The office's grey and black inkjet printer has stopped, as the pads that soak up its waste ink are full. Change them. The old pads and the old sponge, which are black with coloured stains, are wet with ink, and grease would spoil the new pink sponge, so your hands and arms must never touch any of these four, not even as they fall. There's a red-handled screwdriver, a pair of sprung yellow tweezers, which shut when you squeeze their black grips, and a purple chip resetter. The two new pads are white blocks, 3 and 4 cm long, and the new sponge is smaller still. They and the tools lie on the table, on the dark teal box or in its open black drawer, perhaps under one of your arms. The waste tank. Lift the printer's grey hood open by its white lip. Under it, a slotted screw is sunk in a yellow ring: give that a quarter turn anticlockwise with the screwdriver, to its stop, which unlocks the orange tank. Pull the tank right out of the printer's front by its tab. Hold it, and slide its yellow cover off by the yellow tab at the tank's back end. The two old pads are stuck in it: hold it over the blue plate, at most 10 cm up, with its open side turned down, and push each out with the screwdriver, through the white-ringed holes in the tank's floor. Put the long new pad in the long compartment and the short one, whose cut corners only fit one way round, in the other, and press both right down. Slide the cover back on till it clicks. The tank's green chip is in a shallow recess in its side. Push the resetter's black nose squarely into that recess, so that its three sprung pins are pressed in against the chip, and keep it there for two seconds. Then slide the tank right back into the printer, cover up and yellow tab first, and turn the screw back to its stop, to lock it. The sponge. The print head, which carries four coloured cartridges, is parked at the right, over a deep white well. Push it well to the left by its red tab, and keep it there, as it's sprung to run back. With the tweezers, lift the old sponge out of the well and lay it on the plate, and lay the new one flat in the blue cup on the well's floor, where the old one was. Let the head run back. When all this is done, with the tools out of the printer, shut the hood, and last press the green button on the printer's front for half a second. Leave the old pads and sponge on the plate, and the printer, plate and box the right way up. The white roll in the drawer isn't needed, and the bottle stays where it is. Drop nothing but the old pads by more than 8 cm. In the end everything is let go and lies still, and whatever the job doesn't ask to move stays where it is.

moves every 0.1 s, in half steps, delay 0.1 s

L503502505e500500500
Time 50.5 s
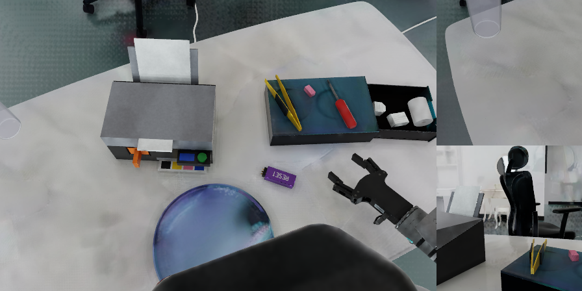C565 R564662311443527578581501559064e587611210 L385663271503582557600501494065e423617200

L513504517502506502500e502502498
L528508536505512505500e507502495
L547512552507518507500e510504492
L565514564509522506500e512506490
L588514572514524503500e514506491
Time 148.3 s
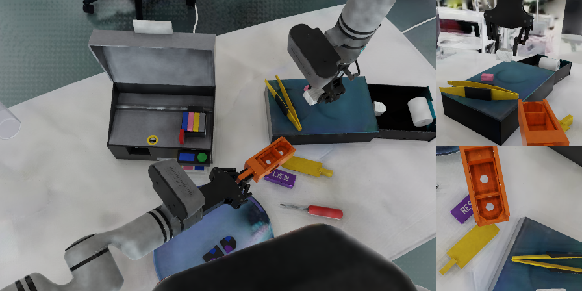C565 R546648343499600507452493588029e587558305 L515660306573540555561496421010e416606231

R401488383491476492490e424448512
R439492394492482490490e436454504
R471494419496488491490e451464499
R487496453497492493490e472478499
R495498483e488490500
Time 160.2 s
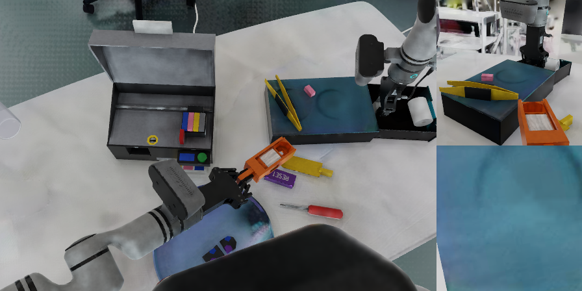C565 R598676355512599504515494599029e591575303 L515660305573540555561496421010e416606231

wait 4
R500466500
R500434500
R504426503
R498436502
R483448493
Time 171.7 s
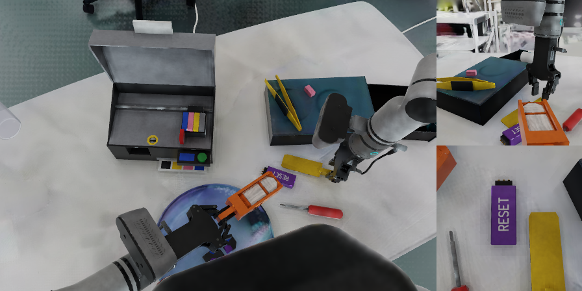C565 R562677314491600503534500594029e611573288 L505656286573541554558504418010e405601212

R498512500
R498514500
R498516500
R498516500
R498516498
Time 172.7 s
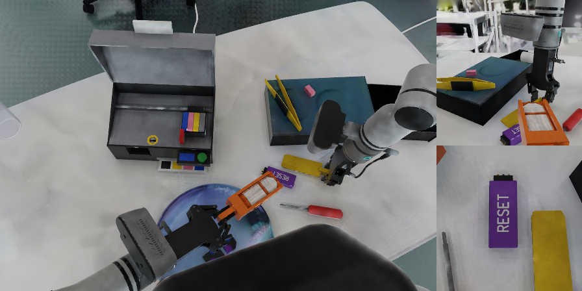C565 R562682314491600503534500594029e610577288 L505656286573541554558504418010e405601212

hold
R500502498500500500472
R500502500500500500472
R500500500500500500484
R500500500500500500493
R500500500500500500493
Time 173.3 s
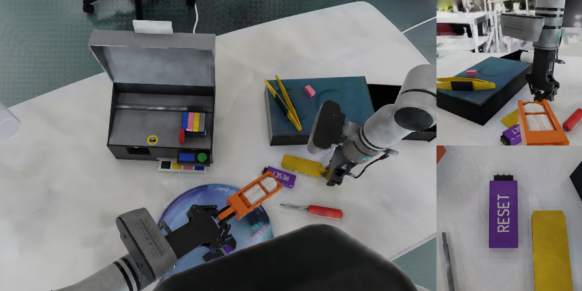C565 R562683314491600503534500594009e610576288 L505656286573541554558504418010e405601212

R500500500500500500492
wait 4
R500468500
R500438500
R498440510499484504492
R498458512498470508492
R495474513500470510492
R493484515500470512492
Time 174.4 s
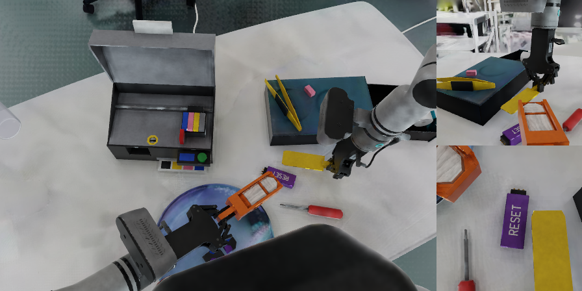C565 R560672315486599500518502598009e612570288 L505656286573541554558504418010e405601212

R493488513498468512492
R492488511498468510492
R490488508498468510492
R488488508500468512492
R490488508500468512493
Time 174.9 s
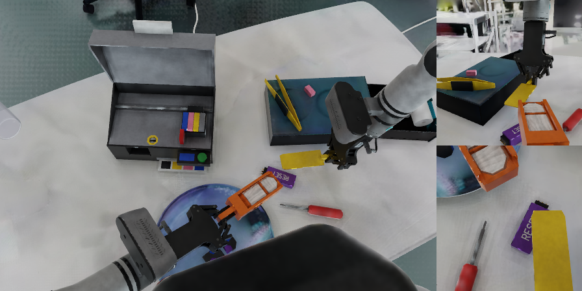C565 R558668318477597494485503599009e611570288 L505656286573541554558504418010e405601212

R491488506498468512492
R488488508498468512492
R488488508500468512492
R487488506499466514492
R483488503499466514492
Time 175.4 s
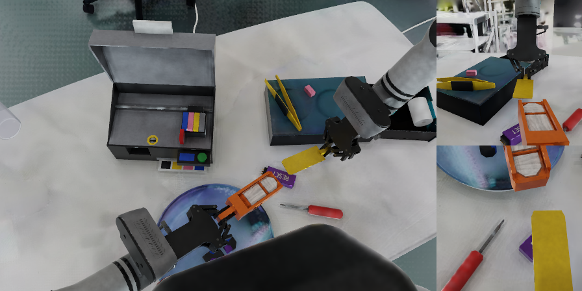C565 R556665321470594485454499589009e609573290 L505656286573541554558504418010e405601212

R480490496498482508492
R481494492
R485496491500496502492
R487496491
R487496491
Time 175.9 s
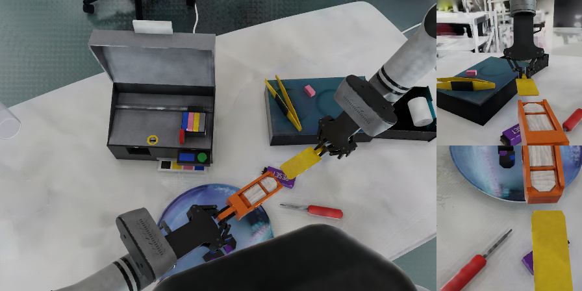C565 R553664320467592481443497582009e606574292 L505656286573541554558504418010e405601212

R487496493500496500492
R493498497
R496498497
hold
hold
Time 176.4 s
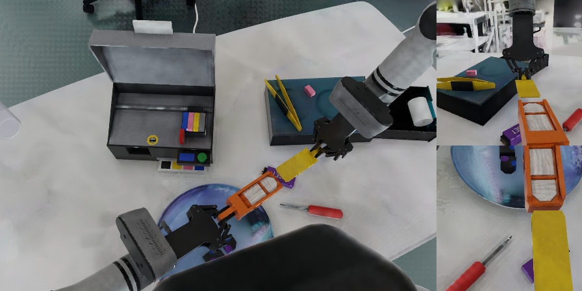C565 R550663319467592480442497581009e606574293 L505656286573541554558504418010e405601212

hold
R495500495
R491498494
R489498494
R487498493
R487498491
R487498491
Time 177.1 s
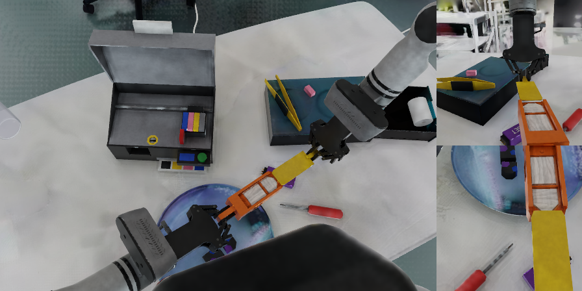C565 R548663317467592480442497581009e606574293 L505656286573541554558504418010e405601212

R485498491
R485498491
R485496491
R491498494
R491498496
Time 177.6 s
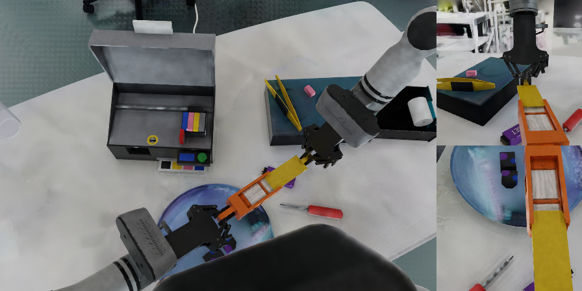C565 R544662314467592480442497581009e606574293 L505656286574541554558504418010e405601212

R487498491
R484498489
R485498491
R487498493
R485498491
